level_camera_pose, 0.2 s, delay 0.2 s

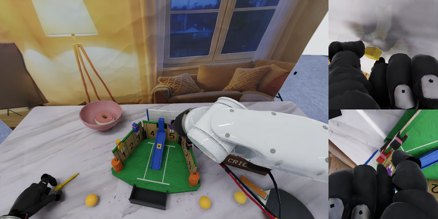R 77 419 311, 23 97 3, 9 1 -100, 23, tips -54 -114 190, -44 -145 199, -50 -116 104, -25 -109 113, -14 -106 107. L -417 602 199, 47 68 57, -77 0 64, 30, tips -23 118 209, -9 146 209, -23 116 122, -2 109 119, 11 106 111. Camera 619, -1 69 72, 100 2 0
R519605328523597503509501400023t500500500i500500500m500500500r500500500l500500500 L396650300547568557423500564030t500500500i500500500m500500500r500500500l500500500

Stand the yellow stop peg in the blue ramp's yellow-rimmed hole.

R519605328523597503509501400025t501499500 L396651300547568557423500564032
